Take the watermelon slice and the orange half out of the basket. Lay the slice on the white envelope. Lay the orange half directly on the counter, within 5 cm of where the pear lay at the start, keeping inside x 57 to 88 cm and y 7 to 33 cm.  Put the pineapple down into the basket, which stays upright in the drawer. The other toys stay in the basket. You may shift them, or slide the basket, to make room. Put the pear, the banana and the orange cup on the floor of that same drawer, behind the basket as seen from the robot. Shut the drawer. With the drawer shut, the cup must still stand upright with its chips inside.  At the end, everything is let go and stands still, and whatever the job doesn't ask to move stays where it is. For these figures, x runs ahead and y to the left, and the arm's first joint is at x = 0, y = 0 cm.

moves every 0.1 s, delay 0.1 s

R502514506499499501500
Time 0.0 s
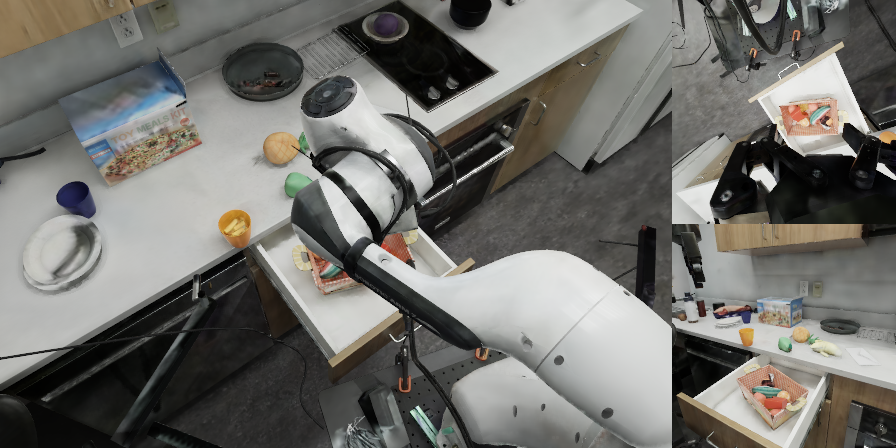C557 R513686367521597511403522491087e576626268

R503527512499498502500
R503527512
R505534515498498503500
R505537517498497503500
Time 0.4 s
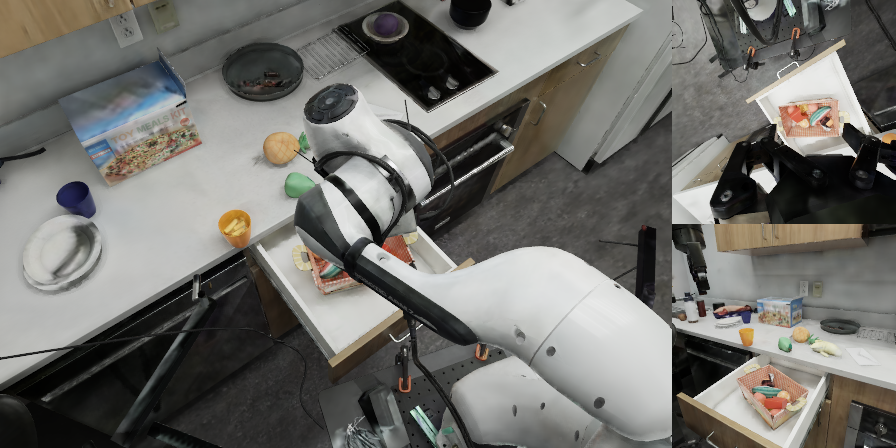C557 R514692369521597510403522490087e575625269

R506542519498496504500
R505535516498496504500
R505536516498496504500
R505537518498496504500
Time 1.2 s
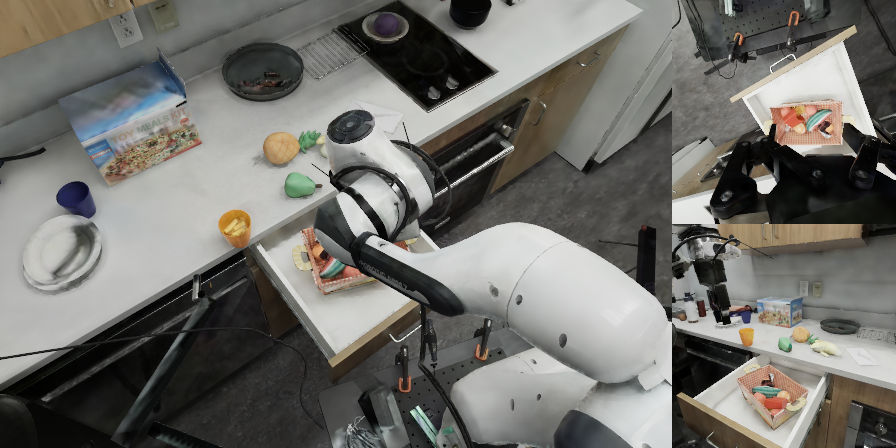C557 R516714377515599507403516485087e574622277

R507541521498497504500
R506534518498497503500
R507536518498497503500
R506537520499496504500
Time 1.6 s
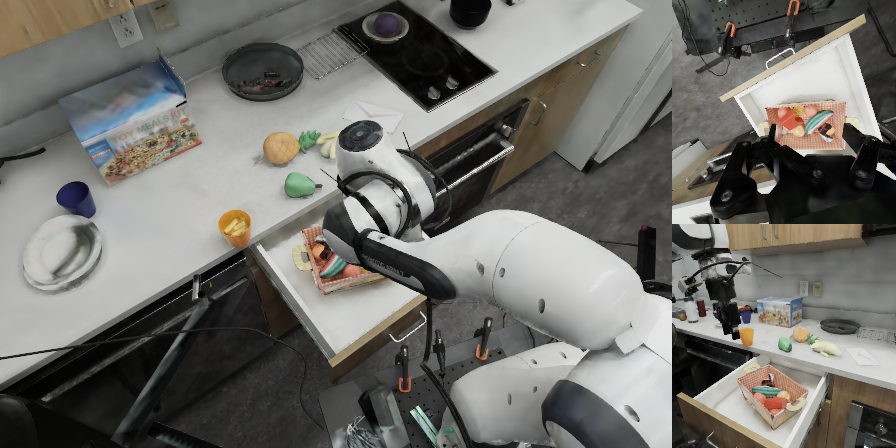C557 R517725382512599506402513483087e572621283

R507541522499496504500
R507534519499497503500
R508536519498497503500
R508538521499496503500
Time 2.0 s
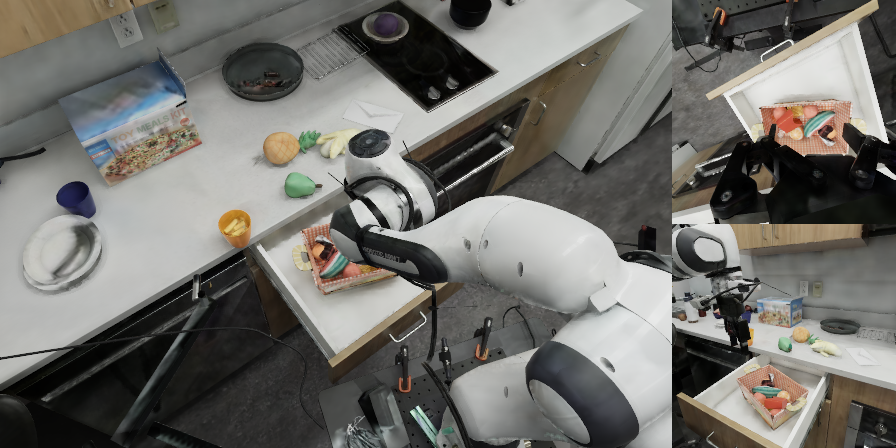C557 R518736386509600504402509480087e569619291

R508542523499496503500
R508536519499496502500
R508537519499496502500
R508539520499496502500
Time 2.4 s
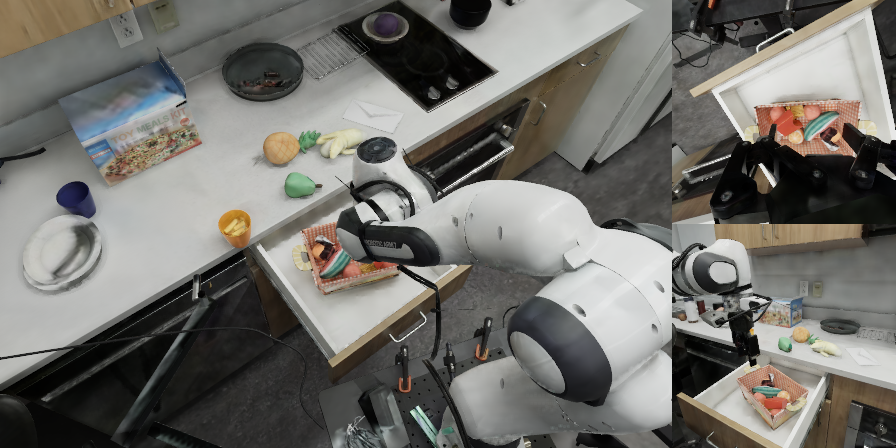C557 R519747391505600503403506478087e567619302

R508541522499496502500
R508536519499496502500
R507533518499496502500
R505527517499497502500
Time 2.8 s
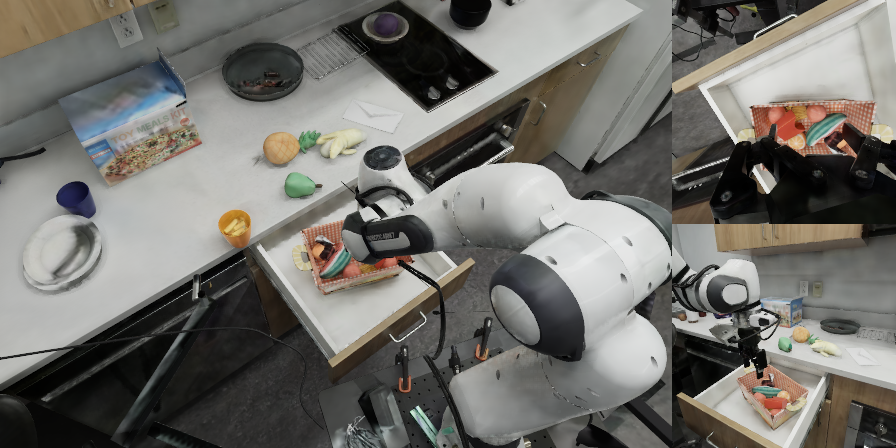C557 R521758395503600501403503476087e564620313

R504523517500497502500
R503519517500497501500
R504516516500497501500
R503513514
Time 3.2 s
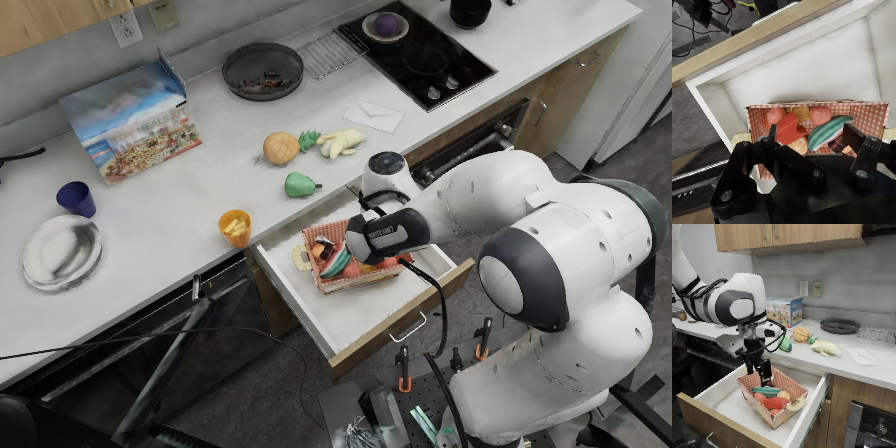C557 R522766397501600500403501474087e563622320

R503511514
R504510513
R504509512
R504509512501498501500
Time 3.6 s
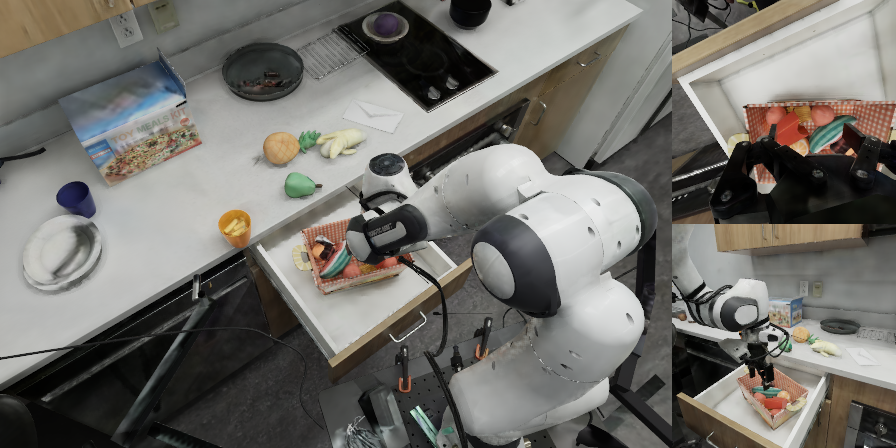C557 R522769398501600499404500474087e563623325

R504507511
R504504510
R503502509
R503500509
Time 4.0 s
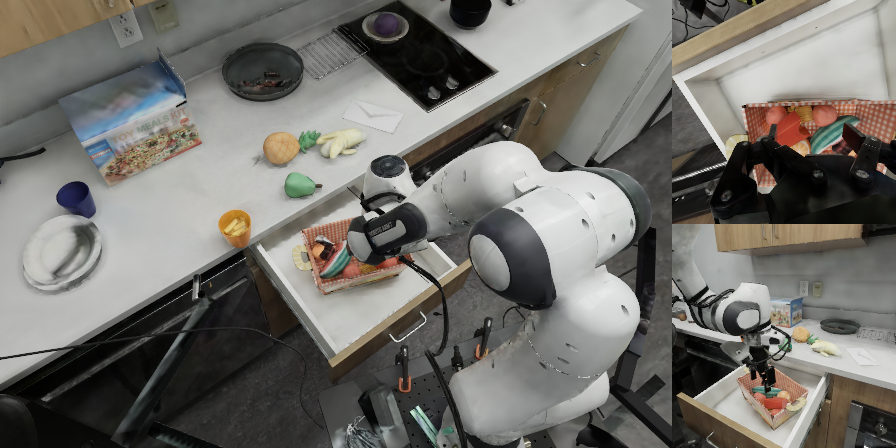C557 R522771399500600499404500473087e562624327

R503499508
R503499508
R503500507
R502501505
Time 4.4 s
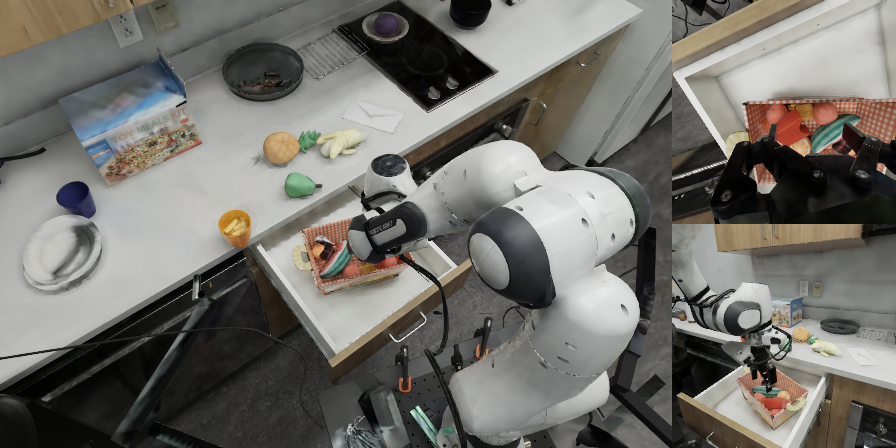C557 R522771400500600500404500473087e562624327

R501501502
hold
hold
hold
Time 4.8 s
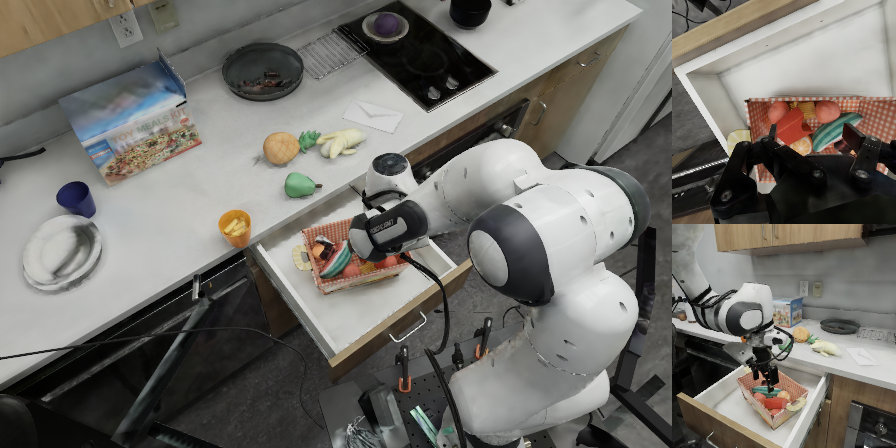C557 R523771401500600500404500472087e562625328

hold
R500513500
R500526501
R500539500
R500548500
R502545496499501500500
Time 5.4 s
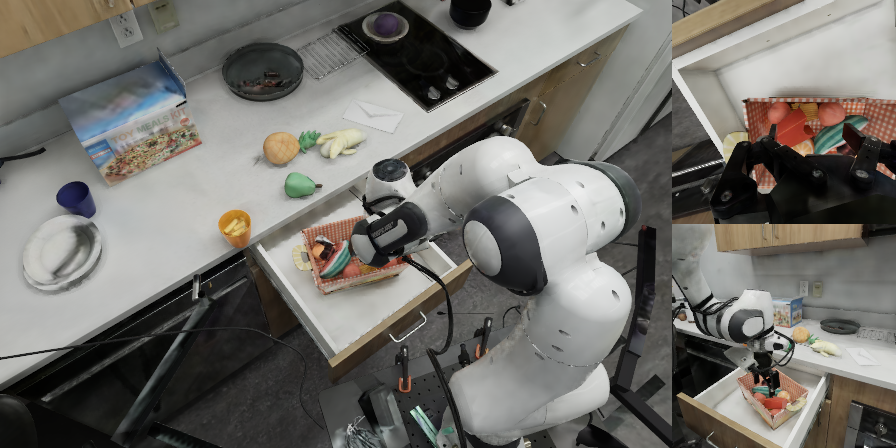C557 R523777402500600501405500470087e562627333

R502539493499499500500
R509524485499495499500
R516511478500491499500
R522502472500488500500
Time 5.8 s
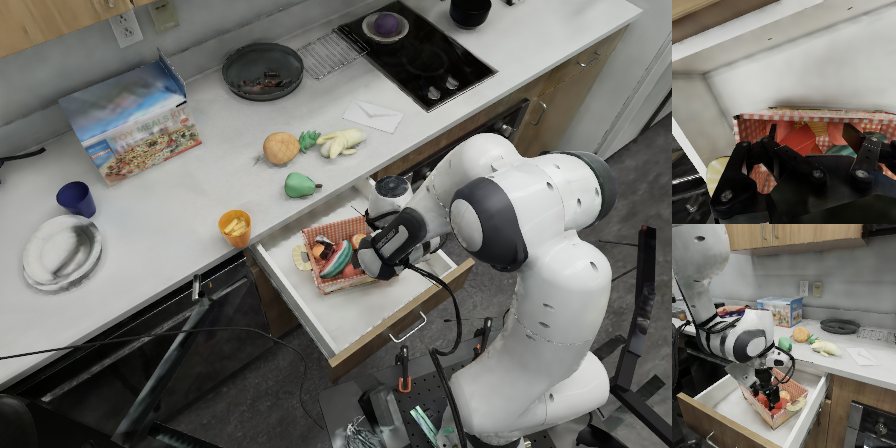C557 R526789400500600499406500466087e561631342

R528498465500486500500
R533495460500485499500
R534493458501485499500
R525491466501489499500
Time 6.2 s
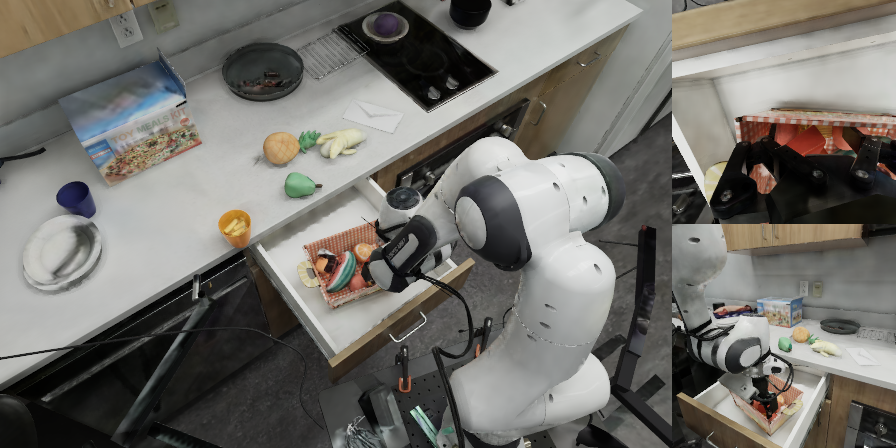C557 R532791393500600499412499453087e563631341

R523491468501490500500
R522491471501490500500
R520492474501491500500
R518492474500494499500
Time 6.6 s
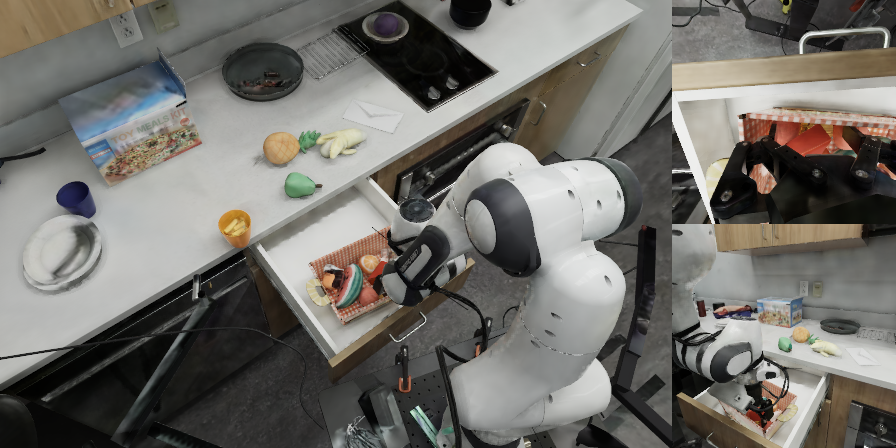C557 R538791387500600500417499444087e565628337

R516492476
R513492478
R510493482
R510494483
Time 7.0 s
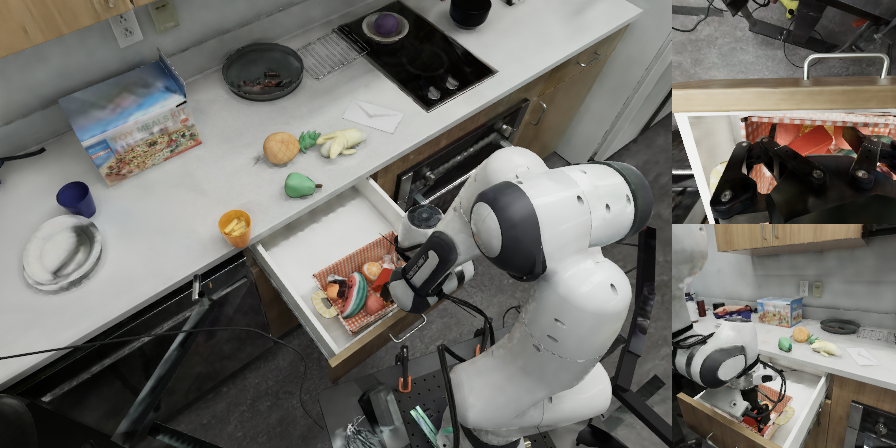C557 R541790383500600499419499441087e566627335

R510494483
R511494483
R512495482
R512495482
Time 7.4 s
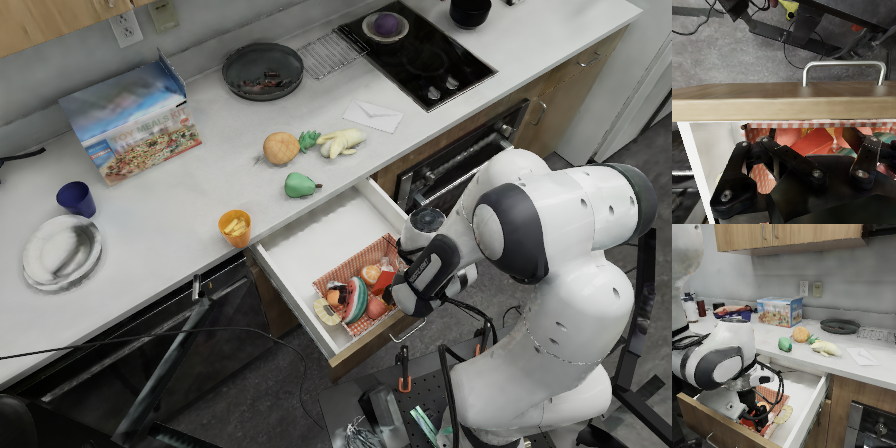C557 R542790381500600500420499441087e566626334

R512495482
R511495483
R511496484
R510496485
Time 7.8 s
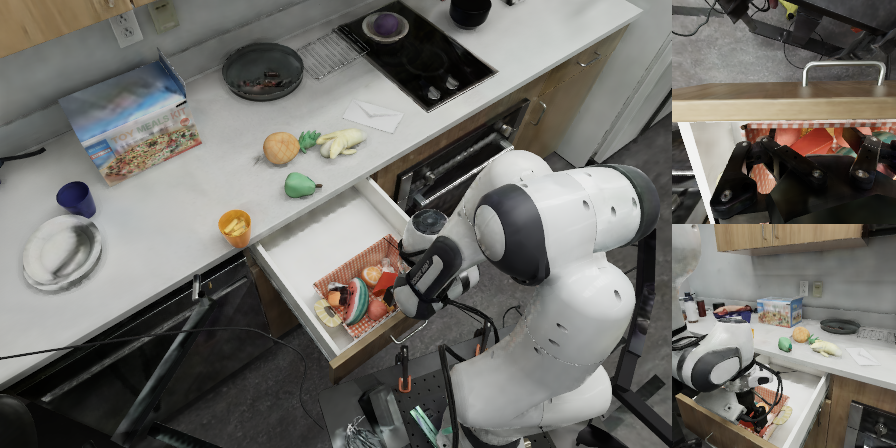C557 R543790380499600500420499441087e567626333

R509496486
R509496486
R508496487
R507497490
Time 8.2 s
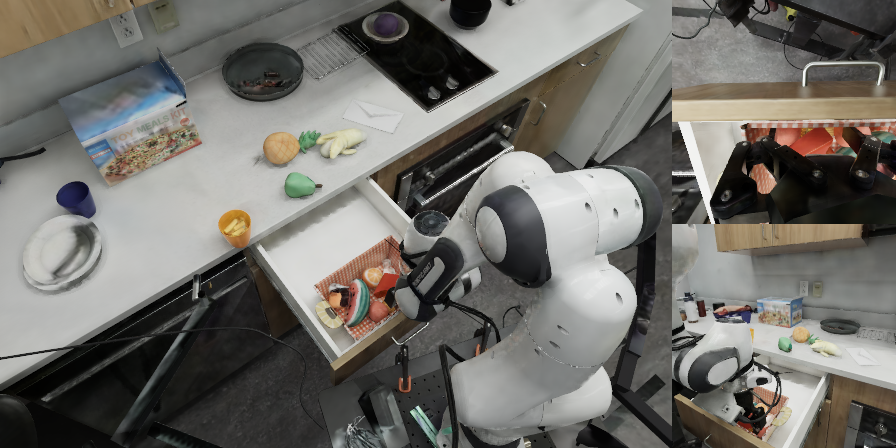C557 R543789379500600500420500441087e567626332

R504498494
R502499498
R499499502
R498500504
